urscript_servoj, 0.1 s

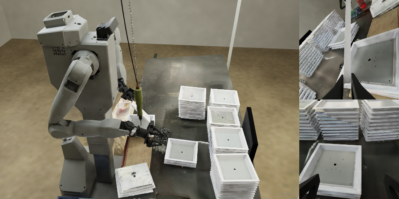R joints 30 -4 -2 125 -5 -25 0, 451 -240 209, 94 1 -34, 1 -100 -1, 89. L joints -23 83 -52 -123 -17 -21 -35, 218 192 181, 58 -80 -17, -68 -36 -64, 10. Camera 506 -1479 1349, -8 82 -56, 100 10 0
servoj([0.5215, -0.0734, -0.0289, 2.1884, -0.0917, -0.4450, -0.0030]) # right
rq_move(3) # right
servoj([-0.3996, 1.4427, -0.9083, -2.1493, -0.2970, -0.3661, -0.6060]) # left
rq_move(226) # left

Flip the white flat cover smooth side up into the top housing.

servoj([0.5184, -0.0734, -0.0291, 2.1911, -0.0921, -0.4509, -0.0033]) # right
servoj([-0.5137, 1.3626, -0.9129, -2.1135, -0.8985, 0.2070, -0.8072]) # left
rq_move(255) # left
